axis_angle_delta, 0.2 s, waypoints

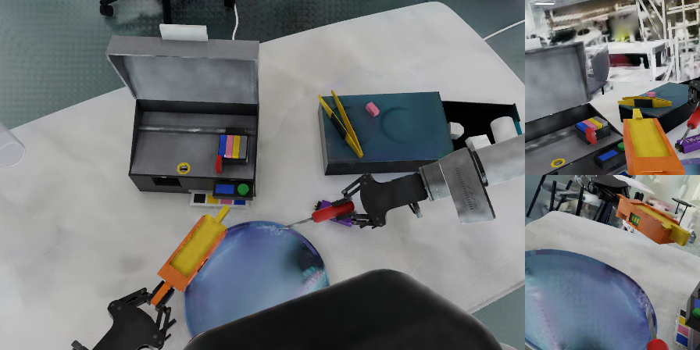R 271 -194 95, 18 86 -47, 94 0 35, 19. L 226 114 153, 59 -76 -27, -81 -58 -12, 10. Camera 101 10 725, 40 -14 -91, -34 -94 0

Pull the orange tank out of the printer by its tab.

right position: -4.8 -4.7 -1.5; rotation: 0.22 0.64 -0.74 25.1; gripper: 0.7
left position: 0.1 0.0 -0.1; rotation: -0.72 0.56 0.41 0.3; gripper: 0.0
